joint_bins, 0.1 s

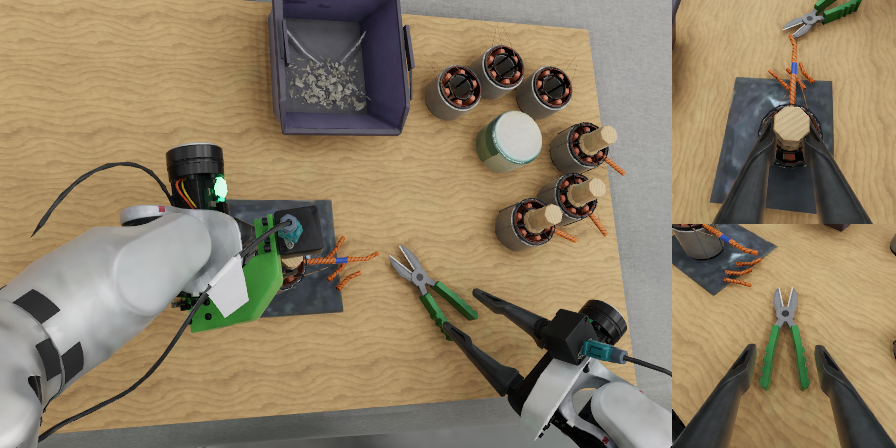R joints 8 -46 30 -9 27 7 -2, 206 -153 52, 68 56 -48, 63 -77 0, 40. L joints -62 31 -92 18 -46 -28 2, 260 18 73, 5 -79 -61, -100 -6 0, 18. Camera 161 202 712, 18 -33 -93, -10 -94 32

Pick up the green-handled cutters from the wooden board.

126 131 131 135 126 129 123 255 128 128 128 128 128 128 128 27
